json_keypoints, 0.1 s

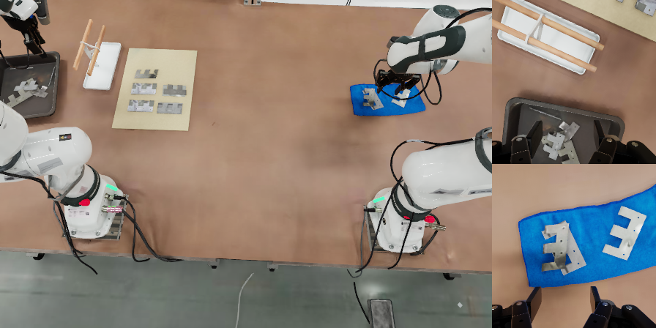R 416 -518 119, -2 0 -100, -9 -100 0, 63. L 457 731 216, -2 3 -100, -92 -40 1, 64. Camera -285 1 1067, 37 0 -93, 4 -100 2
{"right": {"points": [418.4, -517.6, 239.0, 419.9, -476.5, 119.0, 412.4, -558.7, 119.1]}, "left": {"points": [459.8, 727.6, 336.2, 418.9, 714.7, 216.6, 496.0, 748.0, 216.1]}}

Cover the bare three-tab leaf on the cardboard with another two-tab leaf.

{"right": {"points": [411.8, -520.0, 244.0, 414.7, -479.0, 123.8, 407.0, -562.1, 124.2]}, "left": {"points": [440.0, 763.1, 329.2, 403.1, 744.9, 209.1, 478.3, 780.5, 209.4]}}
